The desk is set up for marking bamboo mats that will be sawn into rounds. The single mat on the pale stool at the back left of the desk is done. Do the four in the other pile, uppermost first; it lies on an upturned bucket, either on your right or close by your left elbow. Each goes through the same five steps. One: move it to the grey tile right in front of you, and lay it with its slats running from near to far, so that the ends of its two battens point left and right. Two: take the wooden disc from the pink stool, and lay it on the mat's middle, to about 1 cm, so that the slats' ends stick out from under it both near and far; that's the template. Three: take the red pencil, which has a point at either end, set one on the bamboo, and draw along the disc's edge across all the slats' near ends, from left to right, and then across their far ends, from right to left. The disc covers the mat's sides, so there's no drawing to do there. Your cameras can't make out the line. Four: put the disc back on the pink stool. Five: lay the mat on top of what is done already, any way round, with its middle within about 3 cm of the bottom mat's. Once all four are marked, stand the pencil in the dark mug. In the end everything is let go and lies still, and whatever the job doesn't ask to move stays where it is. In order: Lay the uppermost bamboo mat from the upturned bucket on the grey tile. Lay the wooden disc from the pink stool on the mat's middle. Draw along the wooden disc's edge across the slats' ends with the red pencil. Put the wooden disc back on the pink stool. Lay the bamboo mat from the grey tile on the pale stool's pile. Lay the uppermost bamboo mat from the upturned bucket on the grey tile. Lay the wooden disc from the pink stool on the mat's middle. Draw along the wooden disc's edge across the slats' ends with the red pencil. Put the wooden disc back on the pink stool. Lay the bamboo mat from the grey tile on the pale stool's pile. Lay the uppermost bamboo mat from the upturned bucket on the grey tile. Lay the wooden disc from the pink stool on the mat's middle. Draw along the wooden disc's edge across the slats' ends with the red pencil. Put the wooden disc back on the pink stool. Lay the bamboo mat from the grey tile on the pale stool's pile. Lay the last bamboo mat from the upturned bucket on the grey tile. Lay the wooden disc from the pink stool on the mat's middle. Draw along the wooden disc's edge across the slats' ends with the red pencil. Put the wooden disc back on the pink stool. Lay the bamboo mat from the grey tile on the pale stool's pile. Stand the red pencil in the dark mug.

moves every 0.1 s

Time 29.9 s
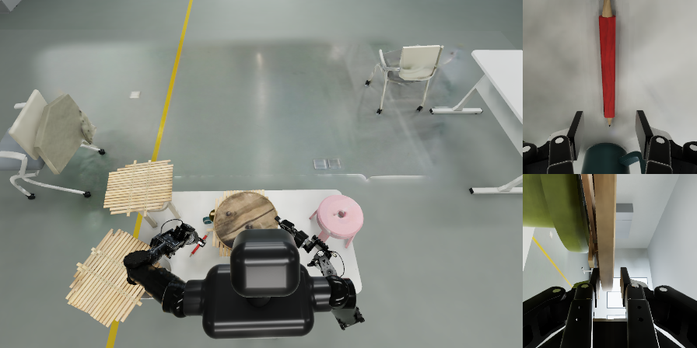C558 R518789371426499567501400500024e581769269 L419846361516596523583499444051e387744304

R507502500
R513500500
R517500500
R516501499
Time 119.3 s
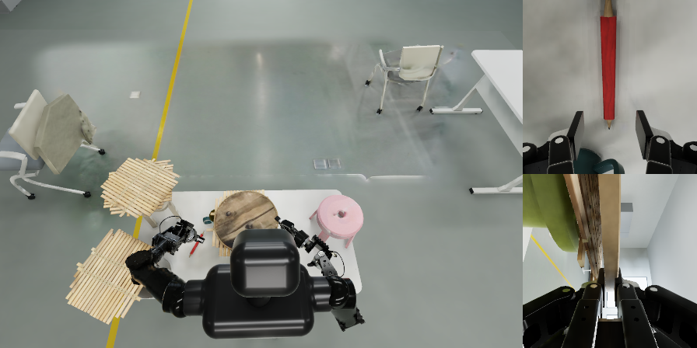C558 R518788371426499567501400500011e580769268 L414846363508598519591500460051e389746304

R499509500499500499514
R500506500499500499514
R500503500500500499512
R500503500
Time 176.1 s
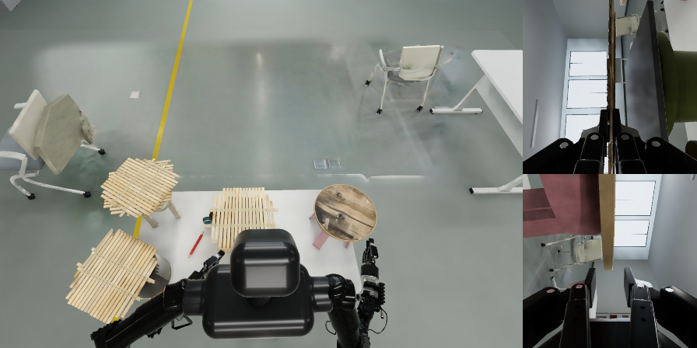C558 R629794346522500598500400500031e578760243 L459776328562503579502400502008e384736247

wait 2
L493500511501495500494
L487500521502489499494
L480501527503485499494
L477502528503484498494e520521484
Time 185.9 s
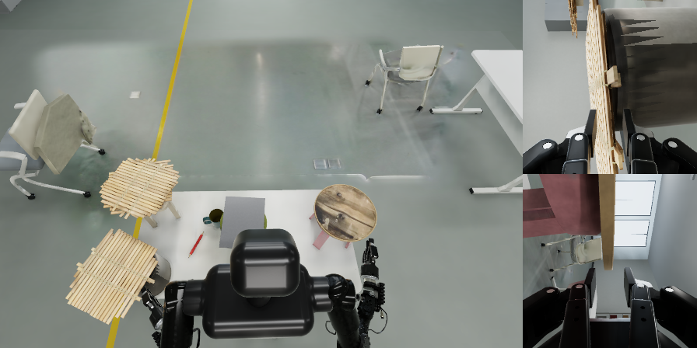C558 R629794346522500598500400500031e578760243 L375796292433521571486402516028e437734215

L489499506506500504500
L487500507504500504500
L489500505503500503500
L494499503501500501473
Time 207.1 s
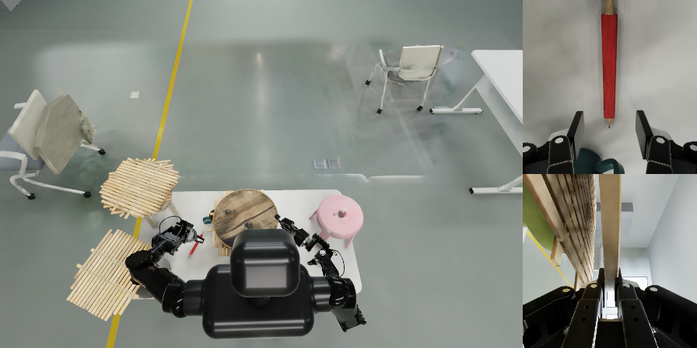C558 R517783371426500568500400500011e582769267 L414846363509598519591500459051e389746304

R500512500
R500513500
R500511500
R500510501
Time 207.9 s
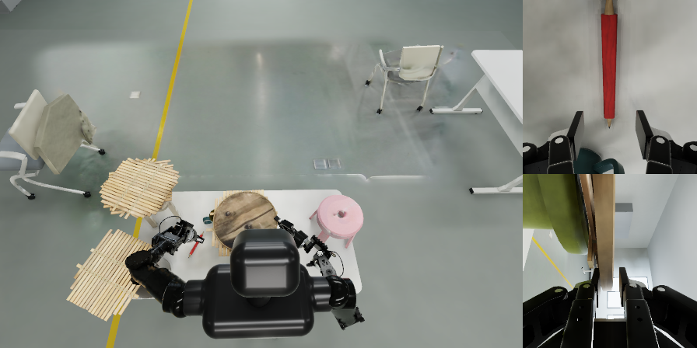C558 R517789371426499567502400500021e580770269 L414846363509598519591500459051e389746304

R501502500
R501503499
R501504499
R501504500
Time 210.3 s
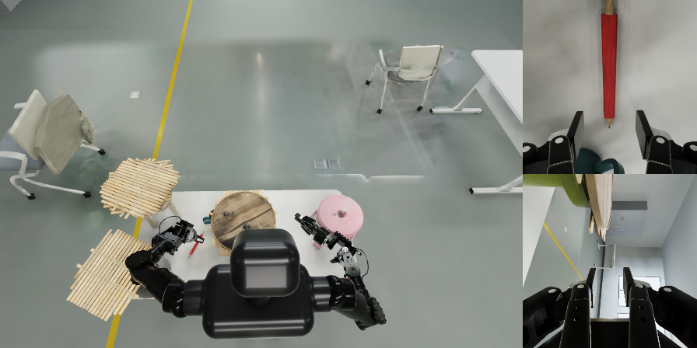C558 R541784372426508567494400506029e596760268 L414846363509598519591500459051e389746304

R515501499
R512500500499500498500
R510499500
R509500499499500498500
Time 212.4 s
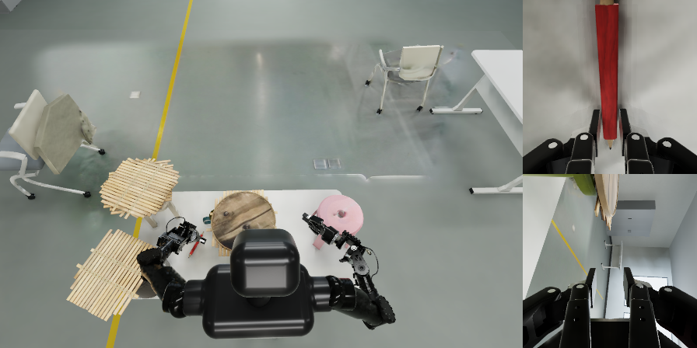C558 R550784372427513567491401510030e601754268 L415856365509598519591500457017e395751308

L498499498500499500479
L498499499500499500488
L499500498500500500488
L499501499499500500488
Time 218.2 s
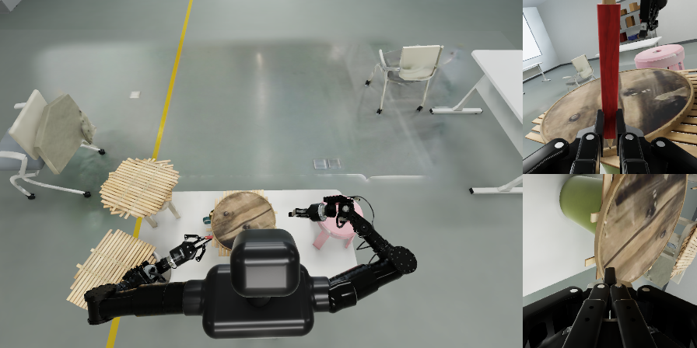C558 R531769368429567519430430486000e613721304 L444774343584500555447471580013e374726272

R499498502
hold
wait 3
R489503503500498500500
R479506506500496499500
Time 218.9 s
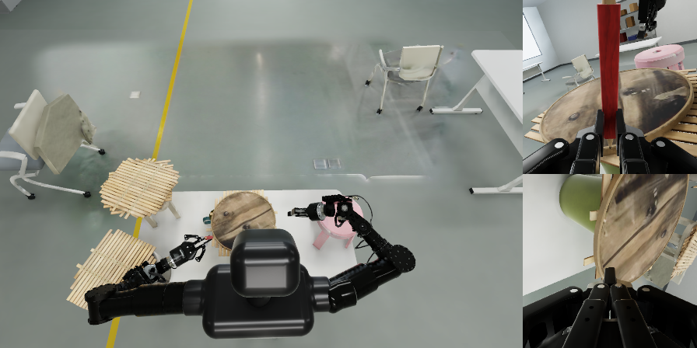C558 R530769368429568519430430486000e612721305 L444775343584500555447472580013e374726272

R470507508500494500500
R466506509501494500500
R464507508500494499500e481500530
R463507508500494500500e479496530 Le501504493
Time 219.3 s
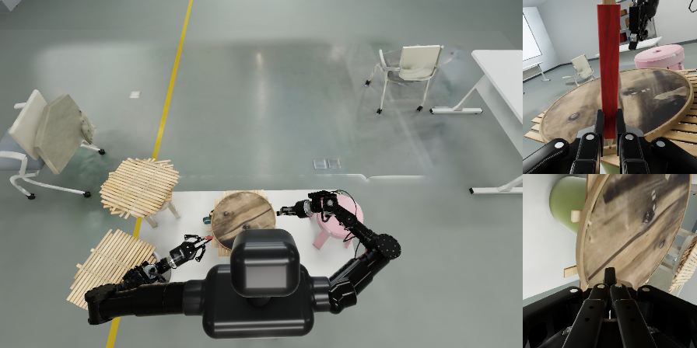C558 R517774371429569512430432481000e604725316 L444774343584499555448471580013e374726272

R465502512502494500500 Le501504491
R465505510501494500500 L500503499
R464508508500494499500 L500502500
R464508507500493499500e471497526 L499502502
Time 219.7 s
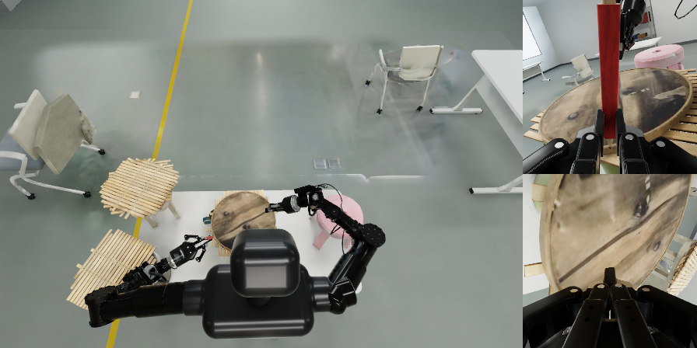C558 R504777376429570508430433475000e594727326 L444775343584500555447472580013e375727271

R464507507500493499500e470493525 L499504501
R467504510501495500500 L500503501e503510490
R477502505500496500500 L501502500e503510489
R482508501499496500500 L499504499
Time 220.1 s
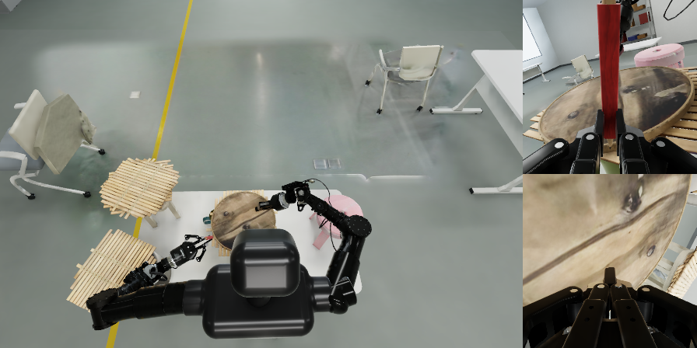C558 R493780379429571503432433471000e585726333 L444776343584499555447472580013e375730269

R485510503 L499504499
R485512501500497500500e485497508 L499503501
R491507500e491492506
R497504502 L499501500e503508490
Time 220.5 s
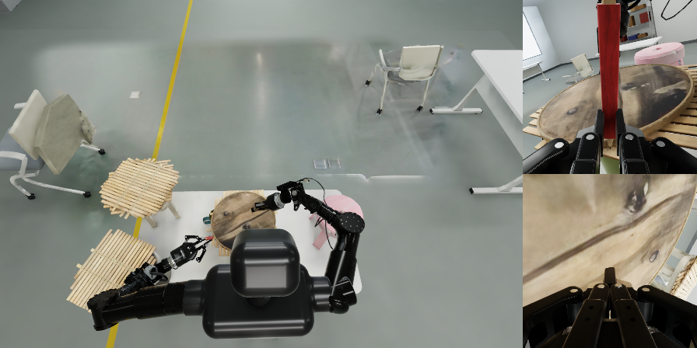C558 R489784379430571501432433469000e580726336 L444777343584500555448472580013e376731269

R500506501 L499502500e504509489
R501510499 L499505499
R501508499 L499503500
R501508499e499496501 L499503500
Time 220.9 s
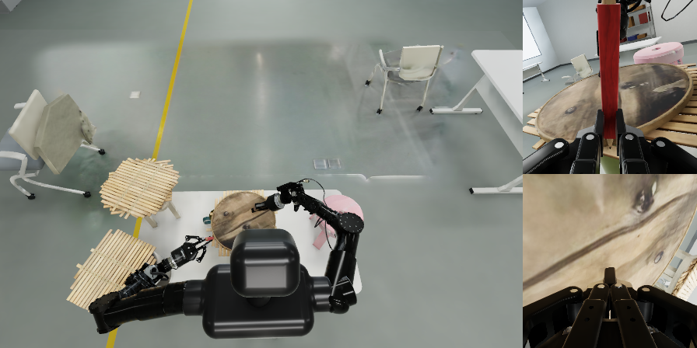C558 R489786379429571502432433468000e580727335 L445778343584499555447472580013e376734267

R502508499e500494502 L498504500
R502505501 L498504500
R504506502 L498505500
R504506501 L498504500e503505492
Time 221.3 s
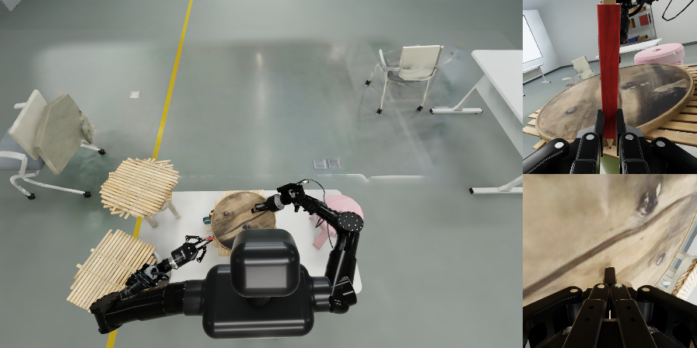C558 R489787379428570501433432468000e579725336 L445779343584498554447471580013e377735267

R504506500 L498504500e502504492
R503506499 L498504499
R503506499 L498504499
R504506499 L498504499
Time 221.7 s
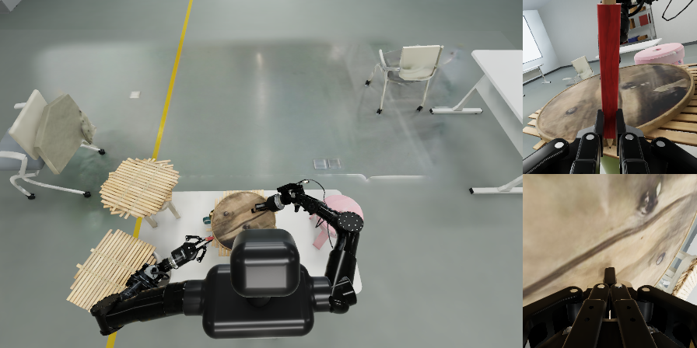C558 R489787379428570501433432468000e580725336 L445779344584498555447471580013e377736266

R504506499 L498504499
R503506499 L498504499
R503506499 L498504499
R504506499 L498504499
R504506499 L498504499
R503506499 L498504499
R503506499 L498504499
R504506499 L498504499
R504506499 L504502492498501502490
R503506499 L509501484497503502490
R503506499 L513501479497505501490
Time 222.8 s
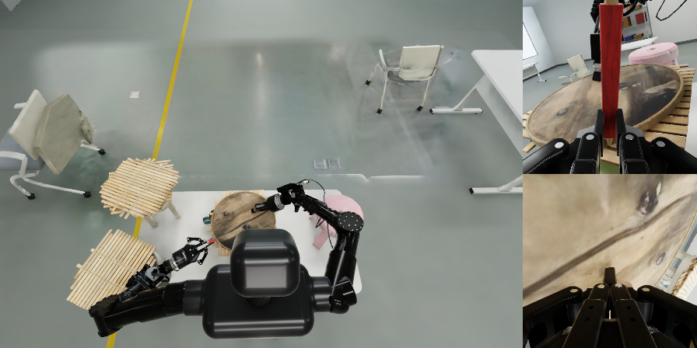C558 R489787379428570501433432468000e579725336 L447779340585500552450472582014e377735265

R504506499 L514501481497505501490
R504506499 L516501482498505501490
R503506499e499493502 L517501482498505501490
R503506499e499492502 L518501484498504500490
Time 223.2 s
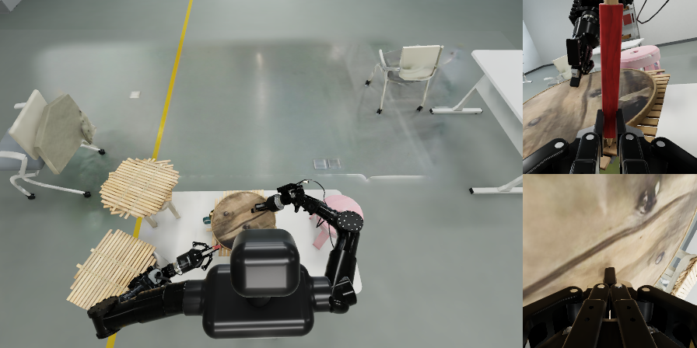C558 R489787379428569502434432469000e579724336 L454779333589502546456474586014e377734264

R505505499 L519501485498504500490
R505505499 L520501486498505500490
R505506499 L520501487498505501490
R505506499 L522501489499505501490
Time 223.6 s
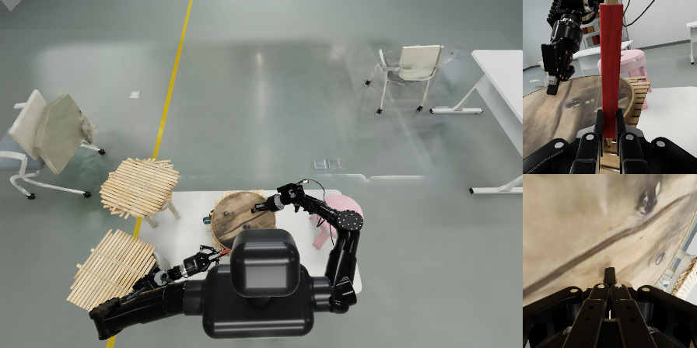C558 R489787379428569502434432469000e579723336 L463779328591503541461476589014e378736263

R504505499 L522501491499505501490e505513496
R504505499 L522501493500505501490
R504505499 L523501494500505501490
R504505499e499494501 L523501496499504501490
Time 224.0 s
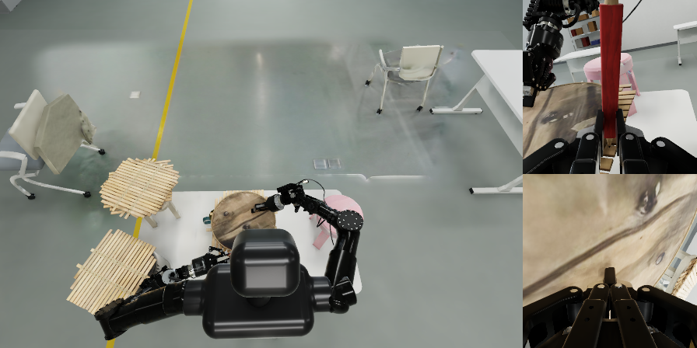C558 R489787379428569502434432469000e579723336 L472779326594503535467476591014e380741263

R504505499e499493502 L523501498500504501490
R504505499 L523501499500504502490
R504505499 L523501500500504502490e505513511
R504505499 L523501502500503502490e505513513
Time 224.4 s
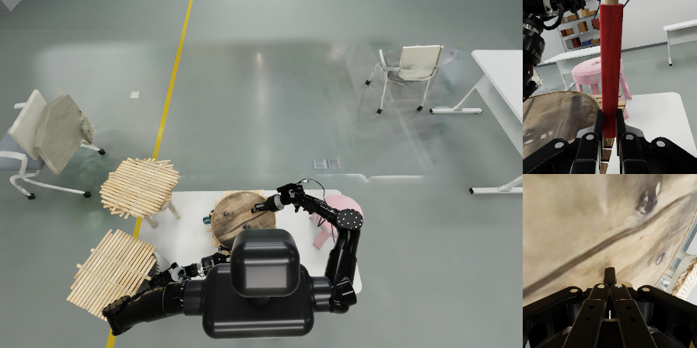C558 R489787379428570502434432469000e579721337 L482779325595504530472476593014e382746266

R504505499 L522501505500503503490
R504505499 L522501507500502503490
R504505499 L522501507500502503490
R504505499 L522501508
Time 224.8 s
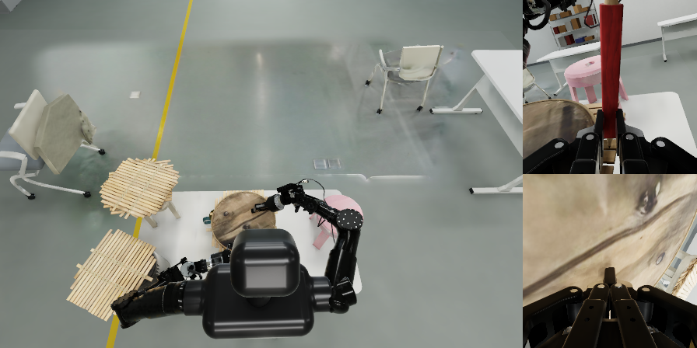C558 R489787379428570502434432469000e579721337 L490779327596507527476476594014e385752271

R504505499 L521501509500501503490
R504505499e499494501 L521501511500501503490
R504505499e499494501 L520501512500500503490
R504505500 L519501514500499504490
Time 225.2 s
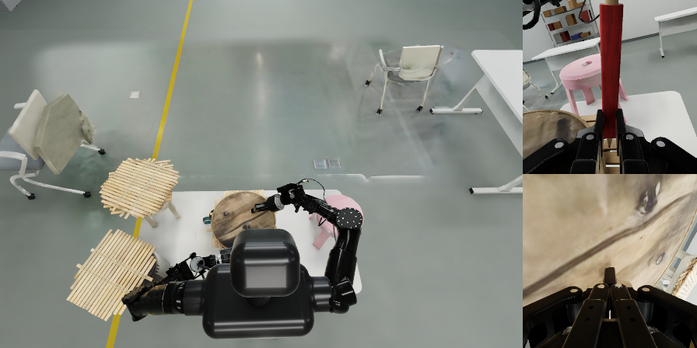C558 R489787379428570502434432469000e579720337 L500779331596511525478474594014e390759277

R504505499 L518501516500499504490e513512518
R504505499 L518501517500499503490e514511519
R504505499 L517501519499498503490
R504505499 L516501520499497504490
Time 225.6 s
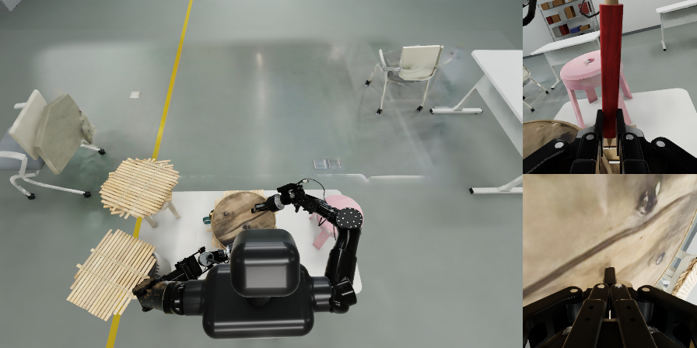C558 R489787379428570502434432469000e579720337 L508779337595515526478473594014e395763285

R504505499 L515501520499496504490
R504505499 L514501521499496503490
R504505499 L513501522498496503490
R502495499 L512498522498496503490
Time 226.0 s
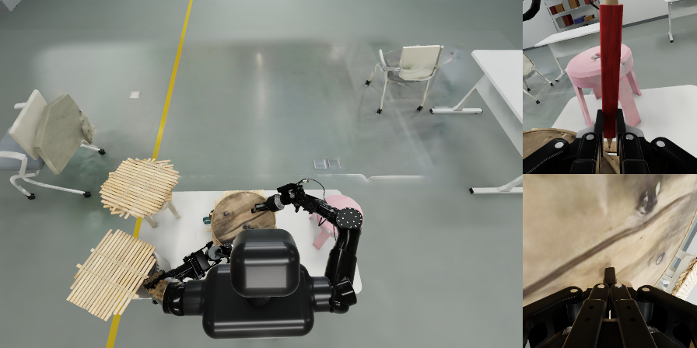C558 R489787379428570502434432469000e579720337 L513779343594519530476473593013e401766290

R501484499 L511496522497495502490
R510478497500502500500e512480496 L504487517498496501490
R519477495501504501500e523480490 L498478511
R529482495501505501500 L497480506
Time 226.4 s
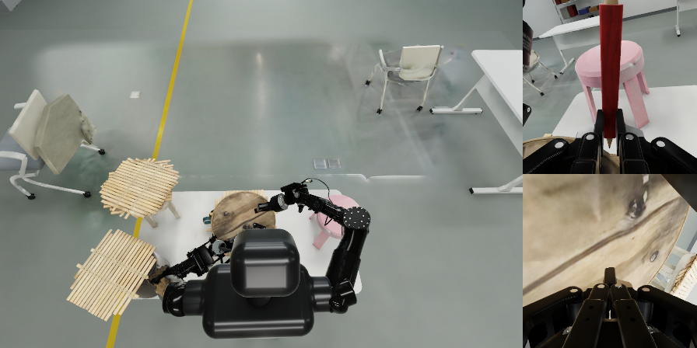C558 R493782377430571503431433471000e583714336 L516775349592523533473474593013e405767295

R531484495501506502500 L498491503
R533487494501506502500 L498496502
R533488493500506502500 L498496502
R533488493500506502500 L498496502
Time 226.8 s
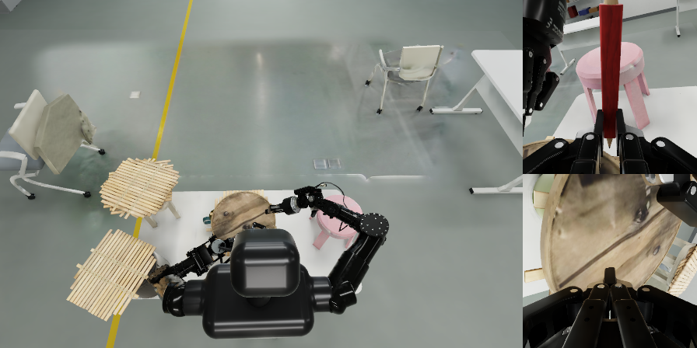C558 R505777374429570508431432475000e595710328 L516774349592523533473473593013e405767296

R533487493501506502500 L498496503
R533487493501506502500 L499498511497498500490
R533487493500506502500 L499498521496495501490
R533488493500506502500 L499496529497494502490
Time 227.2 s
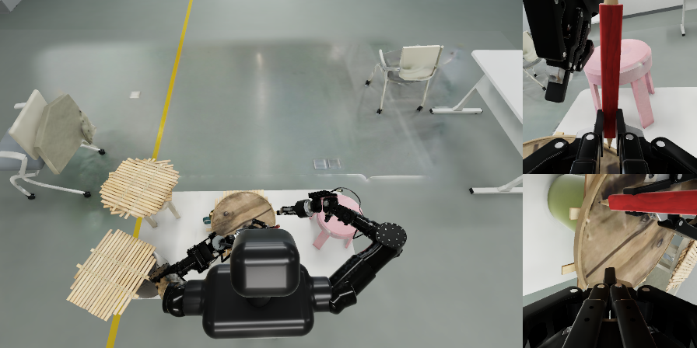C558 R520773371428568514430431481000e605706317 L515774354590525536469477592013e407767298

R532488492501506502500 L499495532497493502490
R529489493501506501500 L500495534497493502490
R526490494500505501500 L500495534496493501490
R515493496 L500495534496492501490e509492522
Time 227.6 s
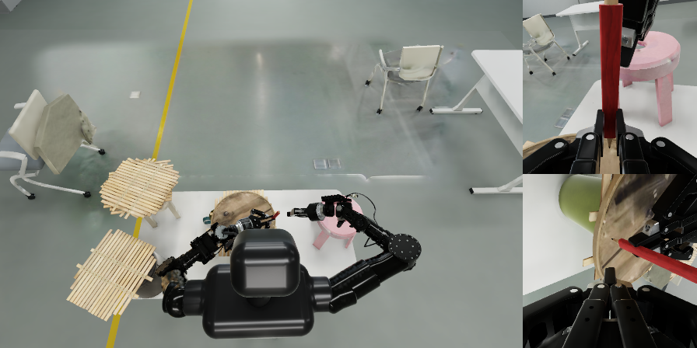C558 R531769368429568519430430485000e611703308 L514773367585530543461482590013e411766304

R505496499 L501496534496492501490e509490523
R499498499 L501497534496493501490
R499498500 L501496533496493500490
R499498500 L501496520498495500490
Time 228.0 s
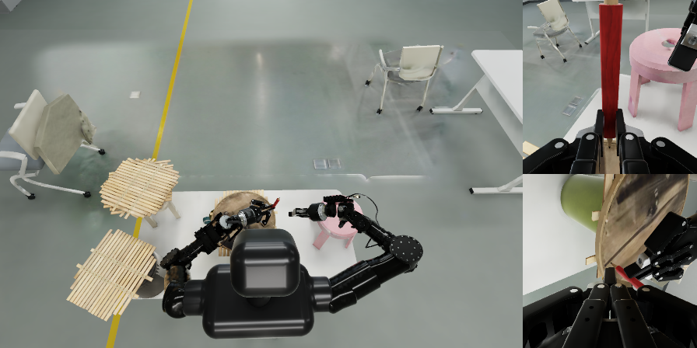C558 R531769368429568519430430486000e611703306 L513773380580534550452486587013e415763312

R499498500 L501496516498496500490e502490514
L501498518497495500490e500487516
L499497521499495501490
L500497516499497500490
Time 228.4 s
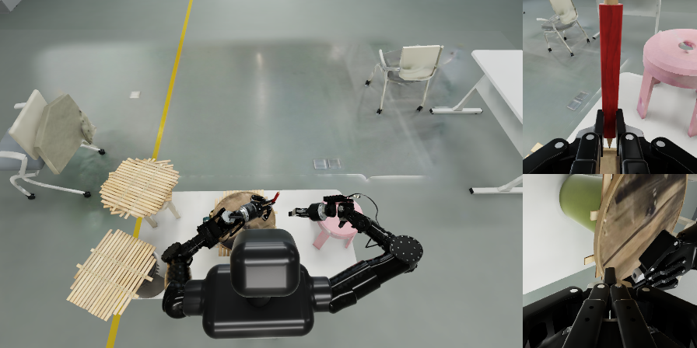C558 R531769368429567519430430486000e612703306 L513773386577537553447489584013e416760316

L500498508
L500500506499498500490e496489509
L500502506e494487510
L497501510
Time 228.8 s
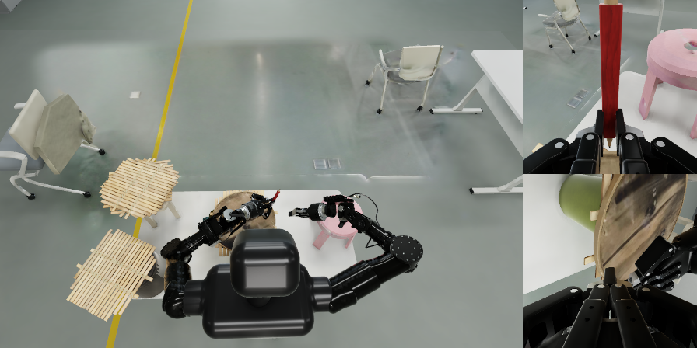C558 R531768368429567519430430486000e612703306 L513774388576537554445490583013e416757319

L497501509500498500490
L498503507
L499502507499498499490e498491507
L500500504e497491507
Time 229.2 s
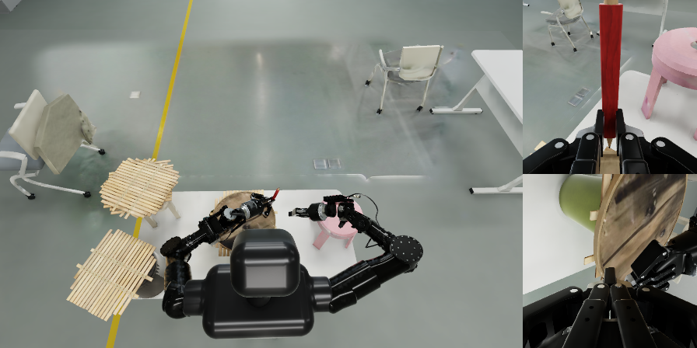C558 R531768368429567519430430486000e612703306 L513776390575538554444492582013e415755320

L498498504
L499498502
L500499502
L499499502
hold
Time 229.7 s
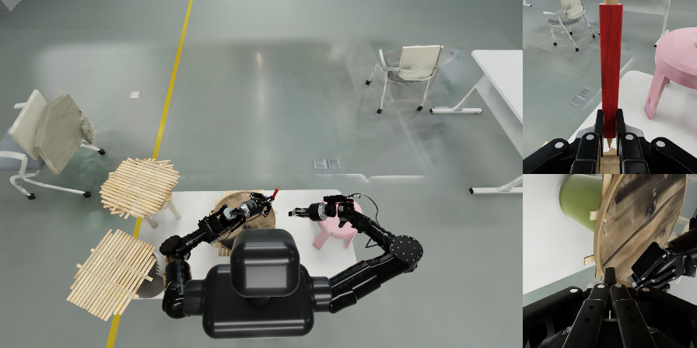C558 R531768368429567519430430486000e611703306 L513775391574538555443491582013e415754321

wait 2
R490503495
R480506490
R471508484499500499500
R469510482 Le497491506
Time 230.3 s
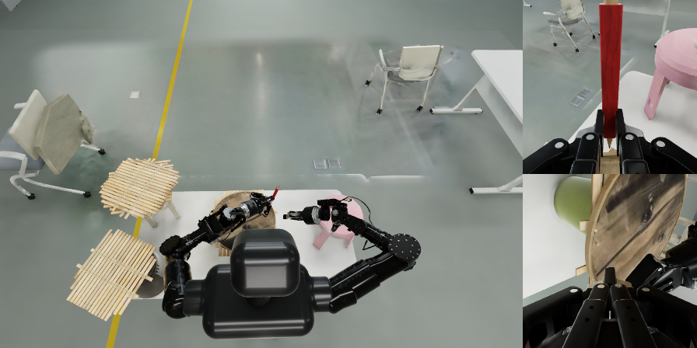C558 R524771364430568521429431487000e610704309 L513775391575537555443492582013e415754321

R467509481 Le496489507
R467509483499500499500 L499499502
R466511484
R465510484
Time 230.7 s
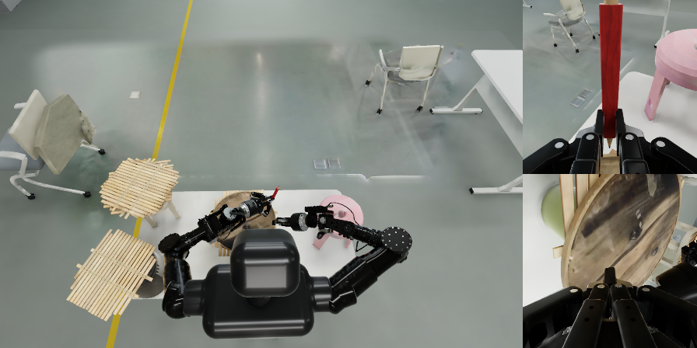C558 R513774360431569522428431488000e607706314 L513775391574537555443491582013e414752322

R465511485499499499500 L500503499
R464511487 L500504500e497491505
R463511488499499499500 L500504501e497491505
R465510489 L499502502
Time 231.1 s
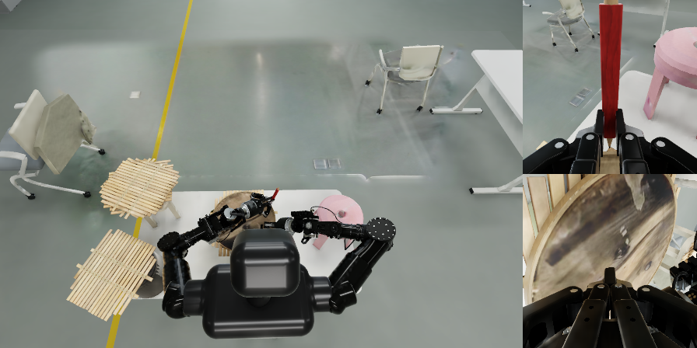C558 R499778356432570522427432489000e599710325 L513776391575537555443492582013e413750323

R476507491
R482509494499499499500 L499503500
R484512496e481502515 L499503501
R484513494e481501514 L499504500
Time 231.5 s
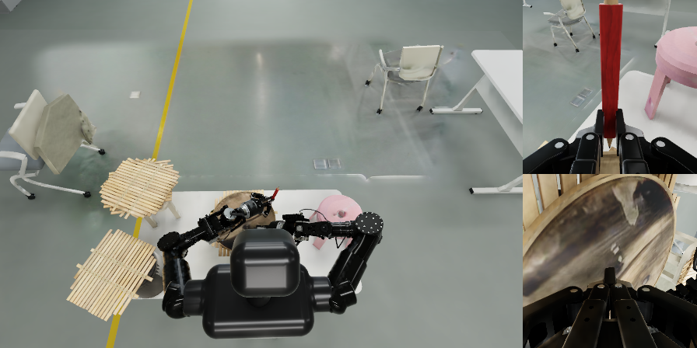C558 R492782353432571521427433490000e592713330 L513777392574537556443491582013e413750324

R489505497 L500503499
R496506499 L500504499e499494504
R500508500 L500505499e499494504
R501510499 L499502502
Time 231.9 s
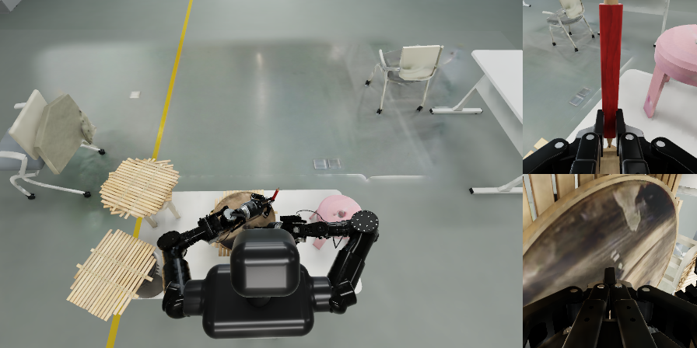C558 R490784353432571521427433489000e590714332 L513778391575537555444492582013e413749324

R500508498e496498503
R501508498e496497503 L500502500
R501505500 L500503500
R501506500 L500504500
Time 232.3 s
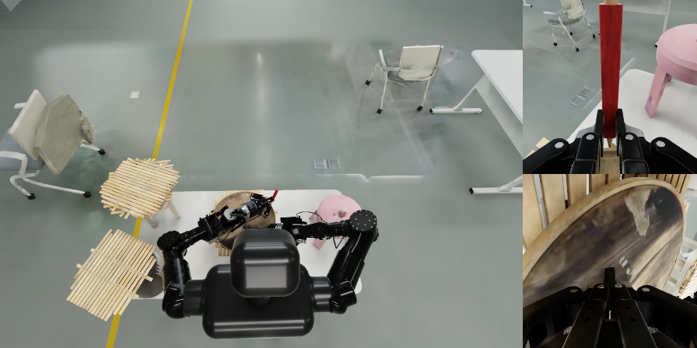C558 R491787353432570521427433488000e589713332 L513779392574537556443491582013e413749324

R501507499 L501505499
R502506499 L501504498
R503506498 L500504498
R503506498 L500504498
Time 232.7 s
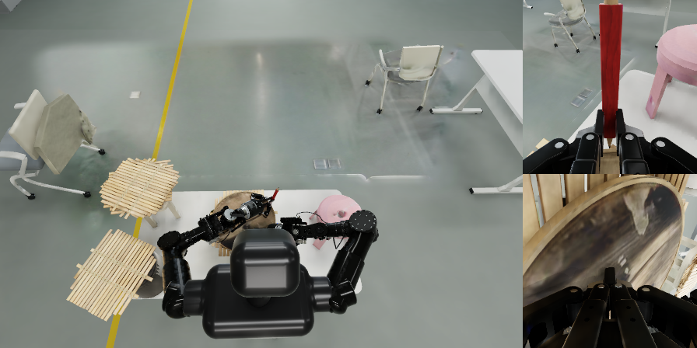C558 R490787353431569521428432488000e589714332 L513779392574537556443491582013e413749324

R503506498 L500504498
R503506498 L500504498
R503506498 L500504498
R503506498 L500503498
R503506498 L499503498
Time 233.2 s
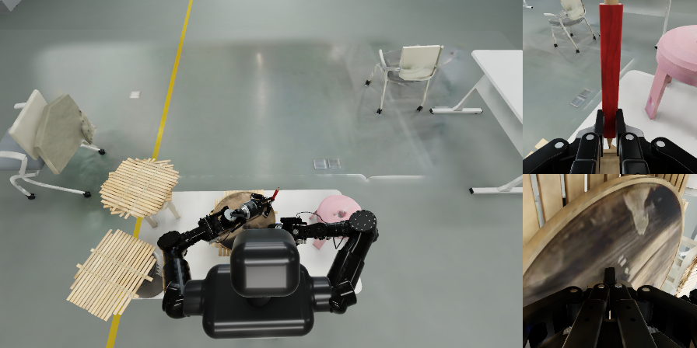C558 R490787353431569521428432488000e589714332 L513779392574536556443491582014e413749324

R503506498 L499503498
R503506498 L499503499
R503506498 L500503499
R503506498 L500503499
R503506498 L499503499
R503506498 L495502507498498501490
R503506498 L490501515497496501490
R503506498 L484501521497493501490
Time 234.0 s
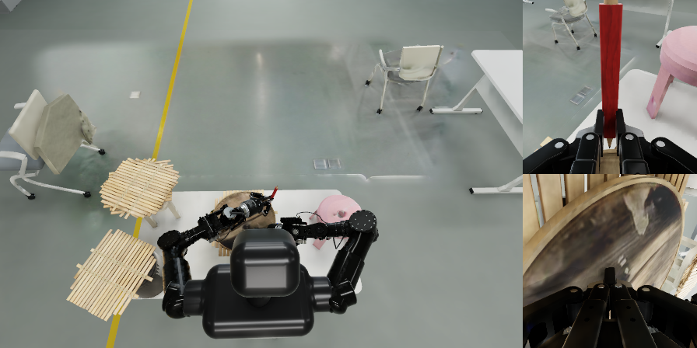C558 R490787353431569521428432488000e589714332 L511779394573538557441494580013e413749325

R503506498 L481501522497493501490
R503506498 L480501521497493501490
R503506498 L478501521497493501490
R503506498 L477501519498493501490
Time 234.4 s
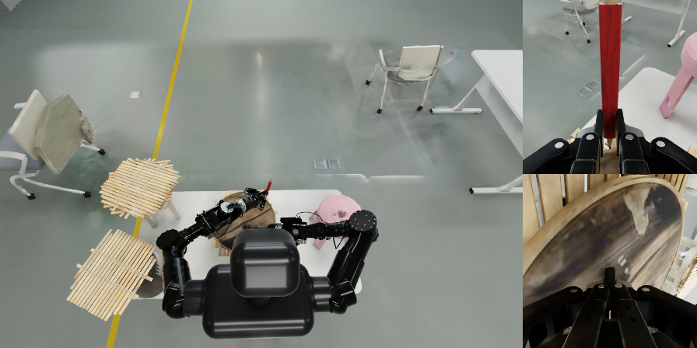C558 R490787353431569521428432488000e589714332 L505779401568541561434497575013e412748325

R503506498 L476501518498493501490
R503506498 L475501517498493500490
R503506498 L474501516498493499490
R503506498 L474501514498493499490e489493498
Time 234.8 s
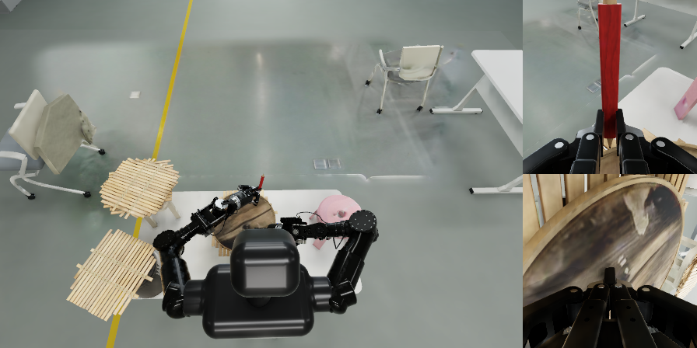C558 R490787353431569521428432488000e589714332 L497779406564542564429500571013e410747324

R503506498 L474501512498493499490e488492498
R503506498 L471501512499493500490
R503506498 L472501509499494500490
R503506498 L472501507499494499490
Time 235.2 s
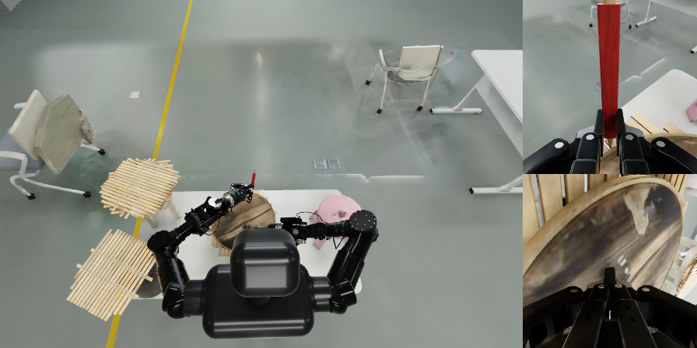C558 R490787353431569521428432488000e589714332 L486779409559542568423504564013e405745322

R503506498 L472501506499494499490
R503506498 L472501504499494499490
R503506498 L472501503499494499490
R503506498 L472501501499494499490
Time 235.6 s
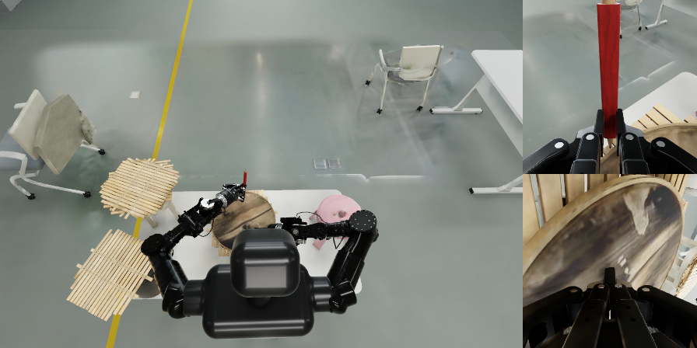C558 R490787353431569521428432488000e589714332 L478779410556542571420506559013e401745319

R503506498 L471501500499495499490
R503506498 L472501498499495498490
R503506498 L472501497499494498490
R503506498 L473501496499494499490
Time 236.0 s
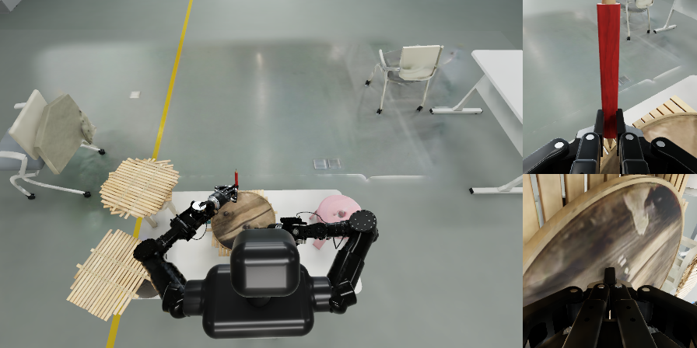C558 R490787353431569521428432488000e589714332 L467779409552542575416510553013e395744314

R503506498 L473501495499495499490
R503506498 L473501493499495499490
R503506498 L474501491499495499490
R503506498 L475501489499495498490
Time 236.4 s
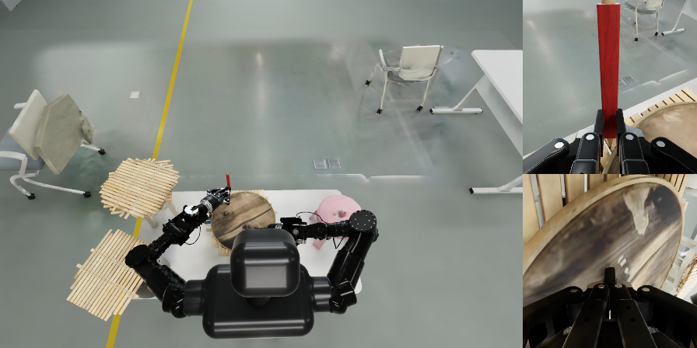C558 R490787353431569521428432488000e589714332 L458779405549542577413513548013e389743308

R503506498 L475501489499496498490
R503506498 L476501487499496499490
R503506498 L477501486499496499490
R503506498 L478501485499496499490
